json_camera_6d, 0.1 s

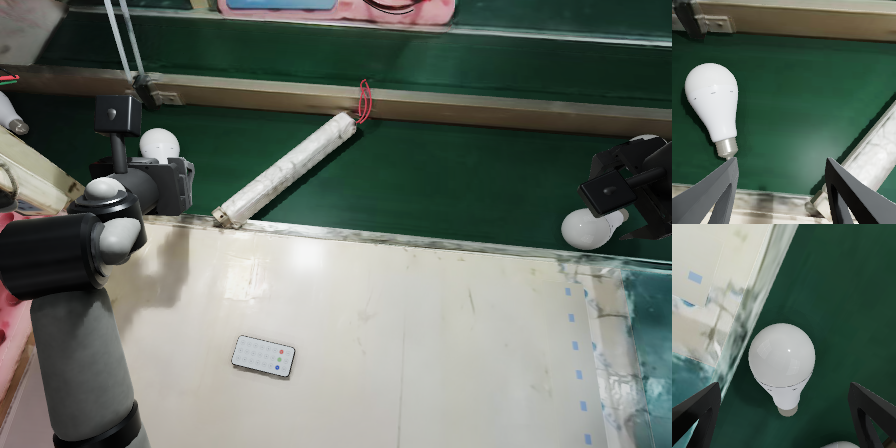R 392 -21 508, -3 41 91, -31 -87 38, 81. L -240 -78 515, 4 -42 91, 100 3 -4, 55. Camera 564, -2 -39 -92
{"right": {"position": [0.392, -0.021, 0.508], "rotation": [-0.949, 0.274, -0.156, -0.314, -0.869, 0.382], "gripper": 0.081}, "left": {"position": [-0.240, -0.078, 0.515], "rotation": [0.010, -0.909, -0.416, 0.999, 0.027, -0.035], "gripper": 0.055}}

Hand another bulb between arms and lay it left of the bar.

{"right": {"position": [0.407, -0.020, 0.516], "rotation": [-0.922, 0.362, -0.141, -0.388, -0.846, 0.366], "gripper": 0.083}, "left": {"position": [-0.240, -0.078, 0.515], "rotation": [0.010, -0.910, -0.415, 0.999, 0.027, -0.035], "gripper": 0.055}}
